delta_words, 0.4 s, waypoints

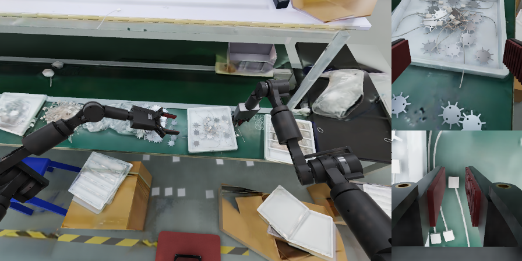R 235 841 536, -3 98 21, 99 1 10, 20. L -89 728 454, 81 56 15, 19 0 -98, 84. Camera 862, 0 86 50, 100 0 0

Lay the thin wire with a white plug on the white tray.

R down 5 away 1 tipaway 0 close 20 L left 1 away 2 tipaway 0 open 1
